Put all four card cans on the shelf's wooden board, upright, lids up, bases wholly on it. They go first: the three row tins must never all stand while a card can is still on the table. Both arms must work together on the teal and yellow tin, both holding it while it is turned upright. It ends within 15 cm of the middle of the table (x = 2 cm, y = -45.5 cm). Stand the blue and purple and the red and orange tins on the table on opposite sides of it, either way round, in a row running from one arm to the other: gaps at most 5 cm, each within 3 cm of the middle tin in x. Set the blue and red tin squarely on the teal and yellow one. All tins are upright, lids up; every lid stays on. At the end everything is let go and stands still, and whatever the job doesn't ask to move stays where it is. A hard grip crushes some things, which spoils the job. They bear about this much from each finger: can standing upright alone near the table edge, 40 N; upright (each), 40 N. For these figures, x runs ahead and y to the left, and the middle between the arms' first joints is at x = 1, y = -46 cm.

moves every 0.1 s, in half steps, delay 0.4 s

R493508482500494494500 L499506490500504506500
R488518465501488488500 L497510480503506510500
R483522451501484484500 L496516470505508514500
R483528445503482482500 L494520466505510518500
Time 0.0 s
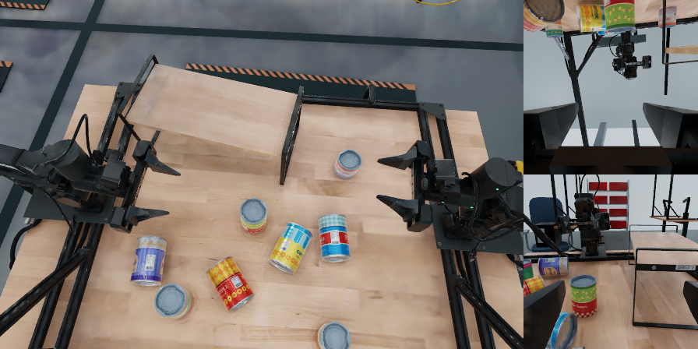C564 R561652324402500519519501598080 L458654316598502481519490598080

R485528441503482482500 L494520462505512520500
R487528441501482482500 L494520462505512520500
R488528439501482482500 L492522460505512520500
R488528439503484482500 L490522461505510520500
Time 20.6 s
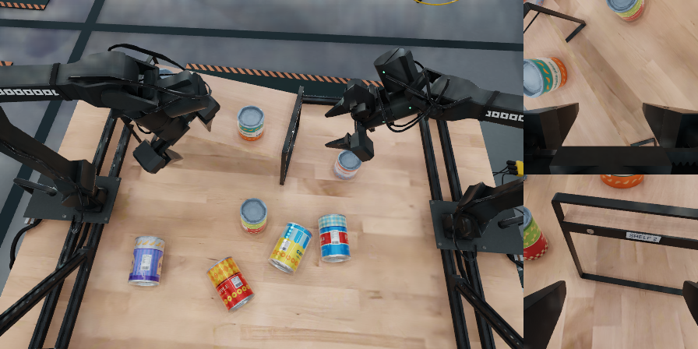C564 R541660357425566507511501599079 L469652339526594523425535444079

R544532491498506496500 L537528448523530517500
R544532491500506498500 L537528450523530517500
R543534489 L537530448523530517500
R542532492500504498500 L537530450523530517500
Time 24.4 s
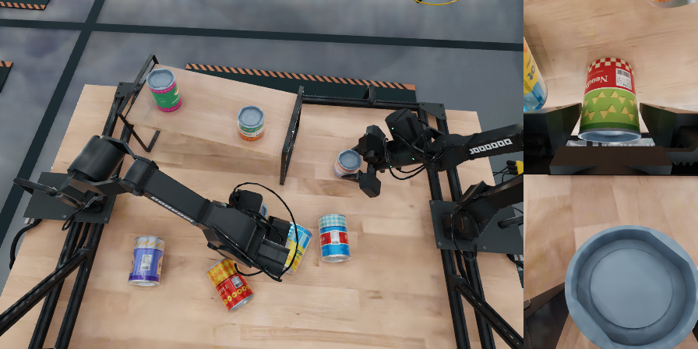C564 R558696355431570518526501596064 L498690317520577561405501530067

hold
R498472502500498500490 L498470502500500500490
R496444502 L496442504
R481414515500498500490 L481418521500498498490
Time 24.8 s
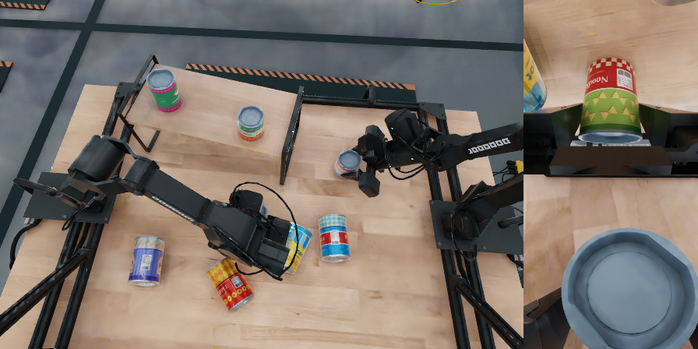C564 R558697355431570518526501596061 L498690317520577561405501530064

R471404522500496500490 L470408536
R460396528500494502490 L461406548500496498490
R458402530500494502490 L457412555
R473440520 L472448534
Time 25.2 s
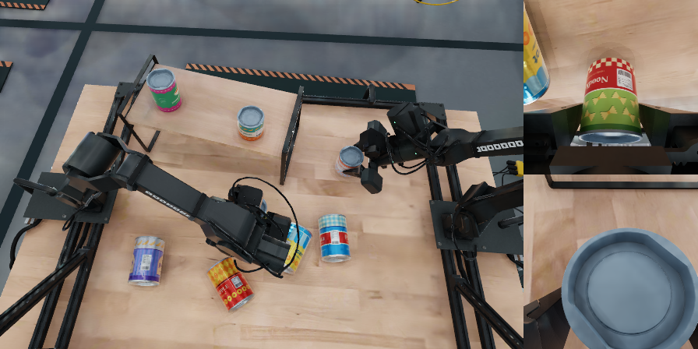C564 R557688355432571517526501597061 L497681318520577561405501530063

R490480507 L491484513
hold
hold
hold
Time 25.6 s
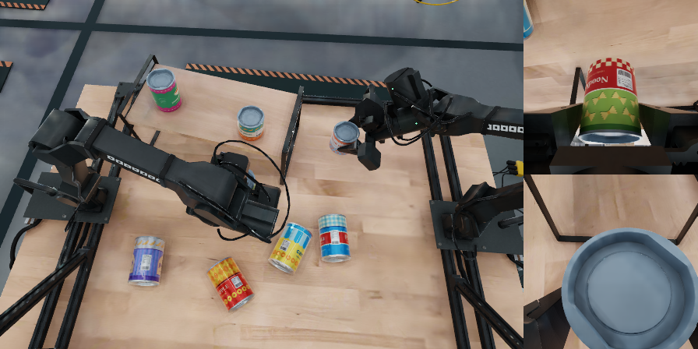C564 R550670361431570515522501597061 L490664327519577561404501529063

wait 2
R488468507 L493476512
R479438511500498500490 L485452523500498500490
R469428518500496502490 L482448529
R465436520 L480460531
R463442520 L480468531500498500490
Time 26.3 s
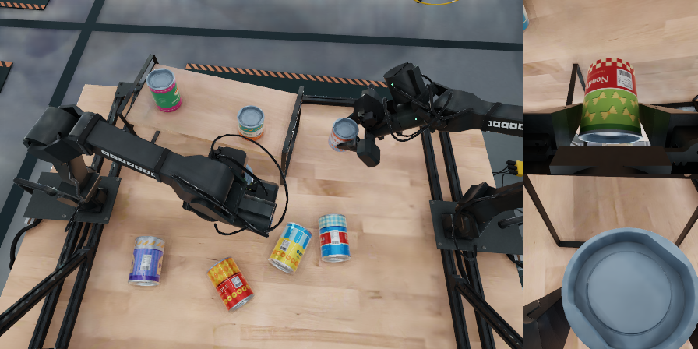C564 R549668361431571515522501598061 L490663328519577561404502528063

R459446522502498502490 L476468537
R453450525 L474468544502498502490
R469470516 L482480529
R467476518500498500490 L482482533500498500490
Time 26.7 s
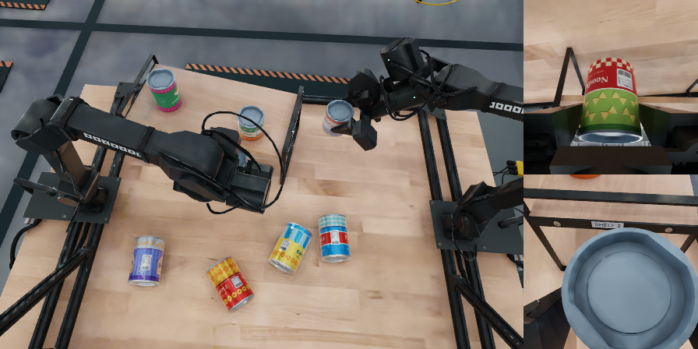C564 R542655365430570513520501598061 L486654334519577561404502527063

R453478525 L476480543
R440476532500496500490 L471480556500496500490
R438482530 L469486556
R438492530 L469490558502496500490
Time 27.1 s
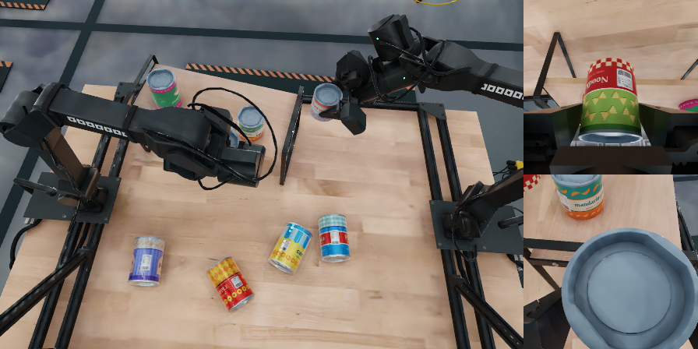C564 R534648369429569513519501598061 L482649341517577562403501525063

R438498530500498500490 L469494558
R438506530502496500490 L469498556500496502490
R440516530 L469500558500496502490
R447530523500496500490 L471506556500494500490
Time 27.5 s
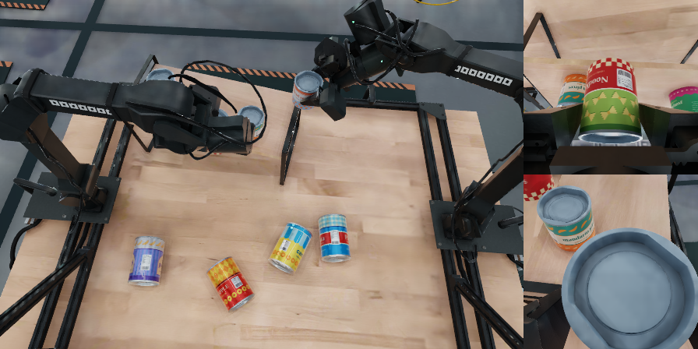C564 R522645375429569511516501599061 L476646352516577562403501523063

R459534518 L475512548
R471530514 L482510533500498502490
R480524507500498500490 L489514521
R486524505 L493518512500498500490
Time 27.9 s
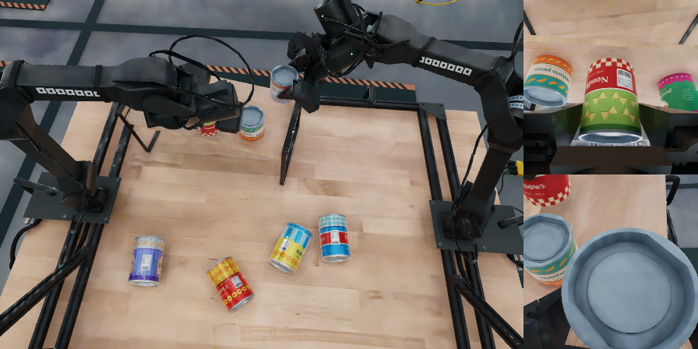C564 R509650381429570510514501599061 L470647365513577563402500520063

R488524503 L494518508
R492520502 L496512508
R494516502 L496510506
R498514500 L498510504
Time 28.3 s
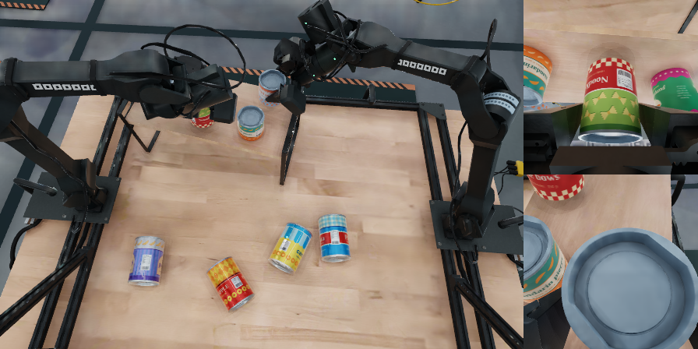C564 R505655383429570509513501599061 L467650369512577563402500519063

R500510502 L500508500
R500510502 L502508498
R500512500 L500508500
R500512500 L500508500
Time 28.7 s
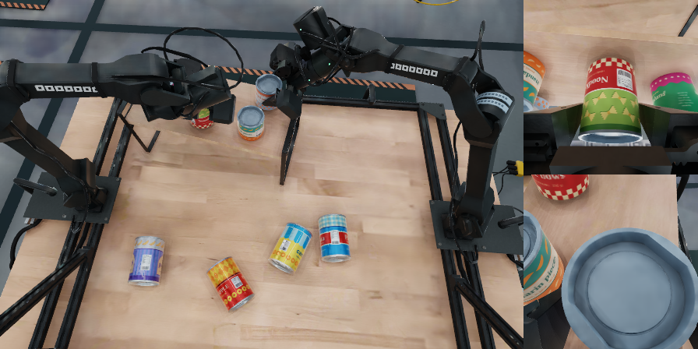C564 R504658383429570508513501599061 L467652370512577563402500518063

R502510502 L500508500
R502506502
hold
hold
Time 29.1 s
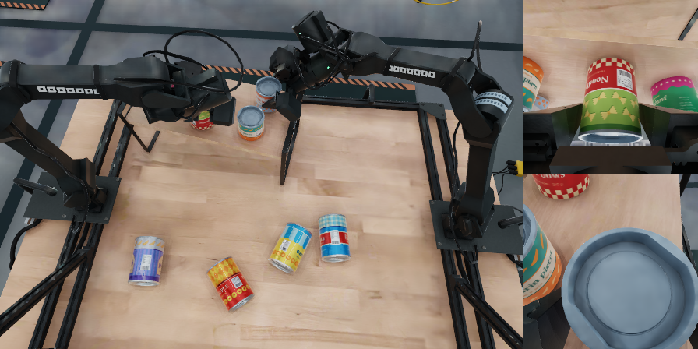C564 R504660383429570508513501599061 L467654370512577563402500518063

hold
R500500500500500498520 L500502500500500502517
R500500500500500498520 L500502500500500502517
R500502500500500500514 L500500500500500500513
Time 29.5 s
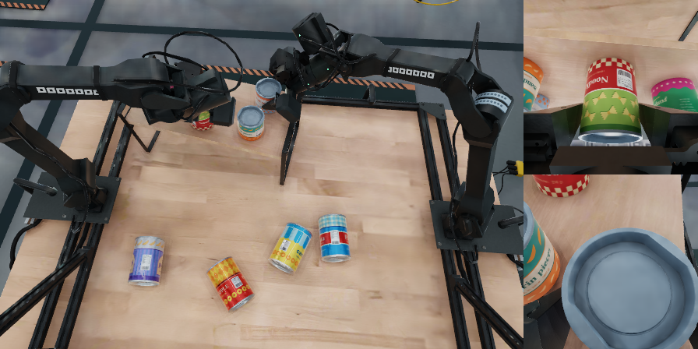C564 R504660383429570508513501599061 L467654370512577563402501518063

hold
hold
hold
hold
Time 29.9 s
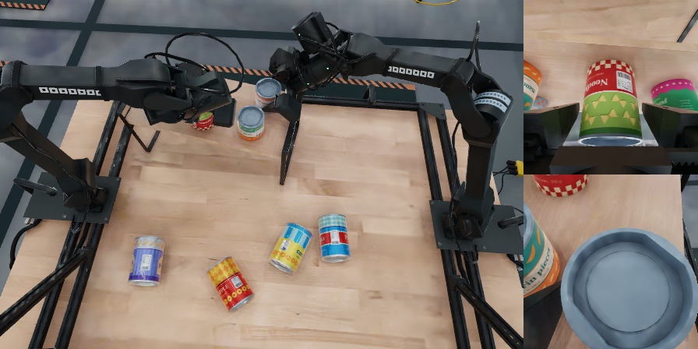C564 R504661383429570509513501599079 L467655370512577563402500518079

R514484499 L497486486
R528468496 L494470470
R538442494 L494440462
R540424494 L490420463
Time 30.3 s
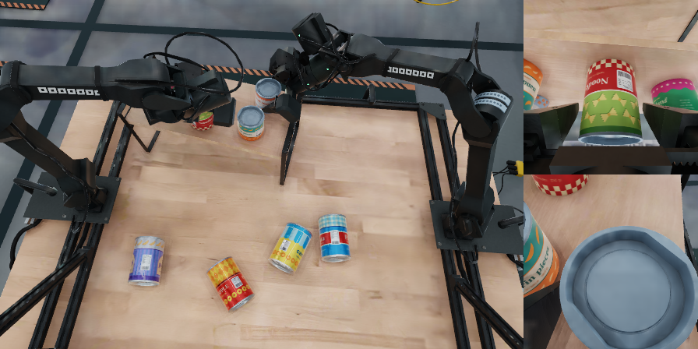C564 R504661383429570509513501599079 L467654370512577563402500518079

R524448497 L507434455492504500500
R508482500 L521466449486508505500
L535490446480510505500
R500504498 L543502449478512503500
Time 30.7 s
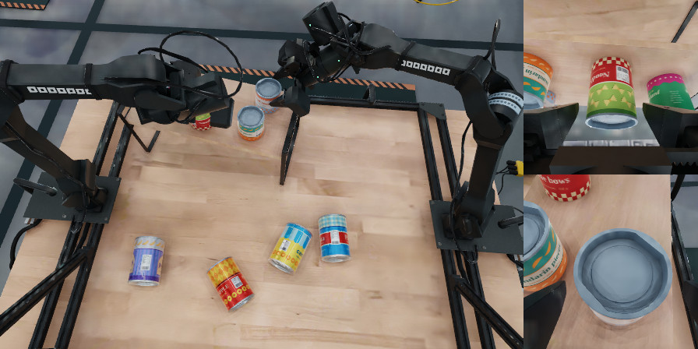C564 R511648382429570509513501599079 L466642362512577562402500519079

L547512451476512501500
L547518451478510503500
L547520451478510503500
L547522453480508503500
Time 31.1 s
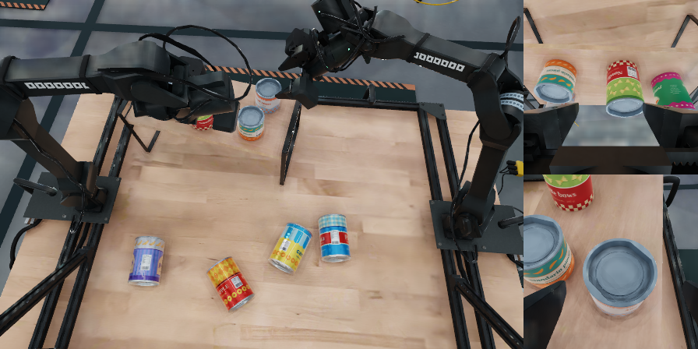C564 R511647382429570509513501599079 L472640353513584552403500525079

L545524455480508501500
L545526453480508501500
L543526451480508501500
L543526451482508501500
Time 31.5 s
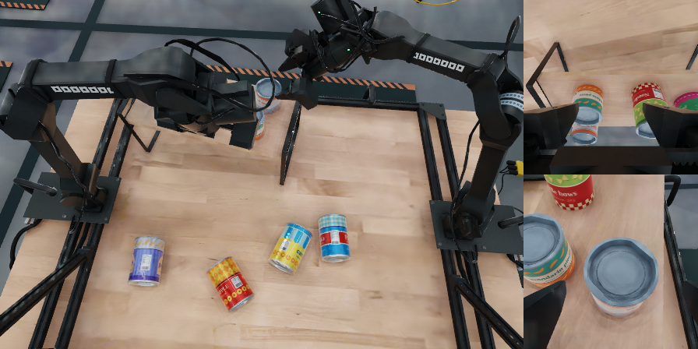C564 R511648382429570508513501599079 L481644344514592538405502531079

L543526449482508501500
L541528452482508501500
L539530452482508501500
L539528452482508501500
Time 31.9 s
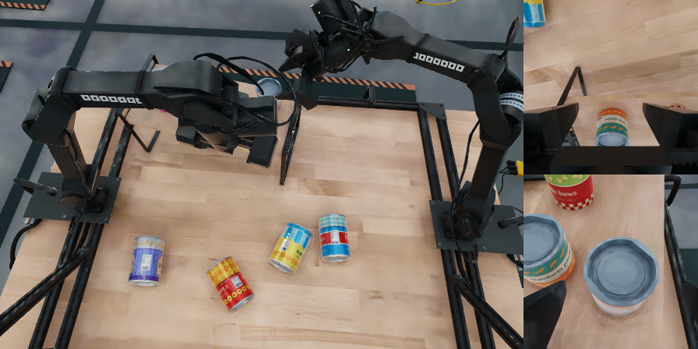C564 R511648382429570508513501599079 L491650333514596523407505537079

L539528452482508501500
L537530448482508501500
L537532450482508501500
L537532450482508501500
